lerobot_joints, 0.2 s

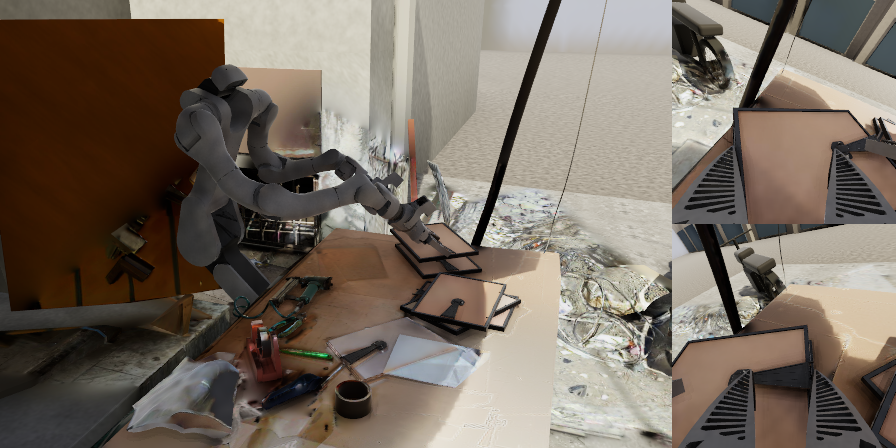R joints -29 -5 -44 -72 49 -49 -6, 664 194 103, 51 60 -62, 60 -76 -25, 75. L joints 90 26 -17 -126 -65 45 31, 556 367 105, 82 6 -57, 25 -93 27, 119. Camera 972 -1663 854, -32 88 -34, 94 34 0
{"right_j1.pos": -29.3, "right_j2.pos": -4.8, "right_j3.pos": -43.6, "right_j4.pos": -72.1, "right_j5.pos": 48.8, "right_j6.pos": -49.1, "right_j7.pos": -6.1, "right_grip.pos": 63, "left_j1.pos": 90.3, "left_j2.pos": 26.4, "left_j3.pos": -16.6, "left_j4.pos": -125.5, "left_j5.pos": -65.3, "left_j6.pos": 45.2, "left_j7.pos": 31.3, "left_grip.pos": 99}

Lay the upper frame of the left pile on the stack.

{"right_j1.pos": -30.4, "right_j2.pos": -3.8, "right_j3.pos": -41.5, "right_j4.pos": -73.7, "right_j5.pos": 47.5, "right_j6.pos": -51.0, "right_j7.pos": -5.2, "right_grip.pos": 61, "left_j1.pos": 89.5, "left_j2.pos": 26.4, "left_j3.pos": -16.5, "left_j4.pos": -126.5, "left_j5.pos": -66.7, "left_j6.pos": 46.3, "left_j7.pos": 31.4, "left_grip.pos": 98}
